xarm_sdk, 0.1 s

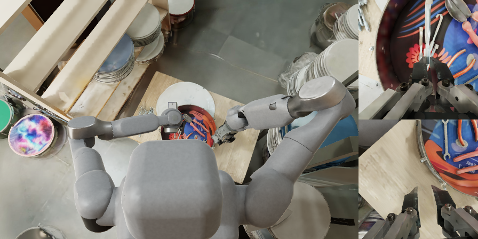R 309 -218 176, -5 8 -100, 82 58 0, 20. L 398 22 131, 19 -2 -98, -3 -100 1, 8. Camera -1 -15 1415, 33 1 -95, -2 -100 -2
right.set_servo_cartesian([309.0, -217.7, 175.9, 179.9, -5.6, 125.2])
right.set_gripper_position(189)
left.set_servo_cartesian([397.9, 22.5, 130.7, 179.3, -11.0, -1.4])
left.set_gripper_position(77)

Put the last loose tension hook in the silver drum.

right.set_servo_cartesian([306.9, -221.7, 178.8, 180.0, -5.7, 125.2])
right.set_gripper_position(192)
left.set_servo_cartesian([399.9, 16.4, 131.9, 179.4, -11.2, -1.5])
left.set_gripper_position(0)
